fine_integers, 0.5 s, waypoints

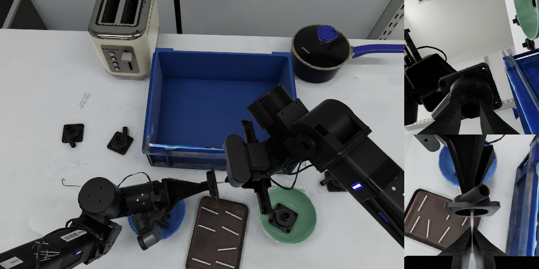R 237 -18 189, -8 52 -85, 99 15 0, 2. L 226 43 171, 19 -98 7, 33 -1 -94, 17. Camera 41 32 776, 44 1 -90, 3 -100 0
23729,-1763,18947,-17370,-20305,-4999,162,22602,4300,17096,1356,19112,-19897,1669

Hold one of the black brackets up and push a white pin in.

23619,-2342,19252,-16877,-20128,-5147,0,22557,4216,17300,1541,19023,-19955,0
